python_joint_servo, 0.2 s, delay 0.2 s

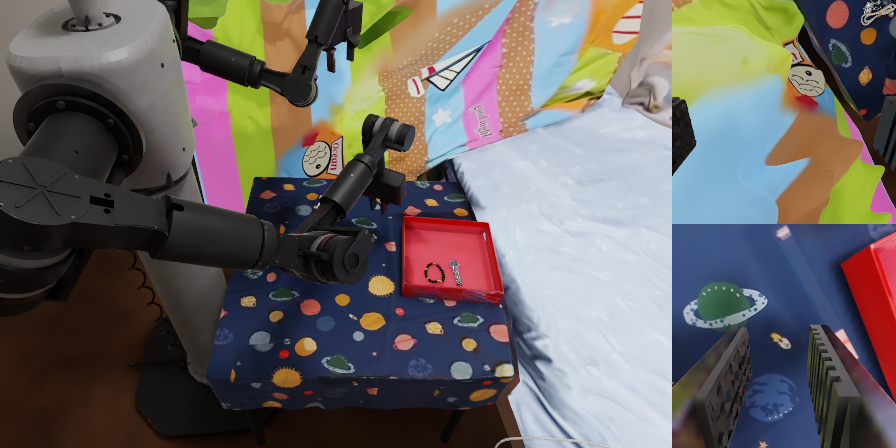R joints -37 104 39 -58 31 90 -1, 526 63 102, 16 16 -98, 79 -62 3, 24. L joints 16 108 63 85 -121 142 87, 457 395 359, 0 2 -100, -69 -72 -2, 80. Camera 323 -766 866, 7 71 -70, 99 -10 0
right.servo_j([-0.648, 1.819, 0.686, -1.015, 0.535, 1.567, -0.011])
right.gripper.move(0.024)
left.servo_j([0.273, 1.889, 1.094, 1.491, -2.104, 2.471, 1.511])
left.gripper.move(0.080)

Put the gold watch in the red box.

right.servo_j([-0.695, 1.921, 0.552, -1.116, 0.543, 1.603, 0.333])
right.gripper.move(0.023)
